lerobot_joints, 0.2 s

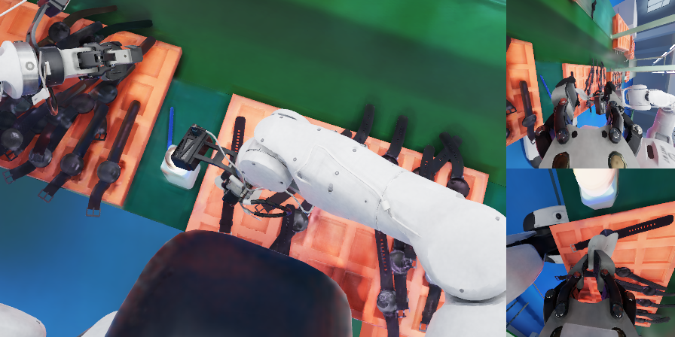R joints 16 -89 -35 -83 20 -10 46, 337 88 124, -14 29 -95, 97 -15 -19, 8. L joints 81 -48 -105 -105 -9 16 -68, 452 296 293, 57 -67 -47, 0 -58 82, 49. Camera 146 -20 1218, 21 7 -97, 33 -94 0
{"right_j1.pos": 16.2, "right_j2.pos": -88.6, "right_j3.pos": -35.1, "right_j4.pos": -82.8, "right_j5.pos": 20.2, "right_j6.pos": -9.6, "right_j7.pos": 45.6, "right_grip.pos": 7, "left_j1.pos": 81.2, "left_j2.pos": -48.1, "left_j3.pos": -105.1, "left_j4.pos": -105.0, "left_j5.pos": -8.8, "left_j6.pos": 15.8, "left_j7.pos": -68.3, "left_grip.pos": 41}

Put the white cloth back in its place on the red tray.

{"right_j1.pos": 22.4, "right_j2.pos": -82.9, "right_j3.pos": -33.5, "right_j4.pos": -95.5, "right_j5.pos": 16.8, "right_j6.pos": 1.2, "right_j7.pos": 44.7, "right_grip.pos": 0, "left_j1.pos": 81.2, "left_j2.pos": -48.1, "left_j3.pos": -105.1, "left_j4.pos": -105.0, "left_j5.pos": -8.8, "left_j6.pos": 15.8, "left_j7.pos": -68.3, "left_grip.pos": 42}
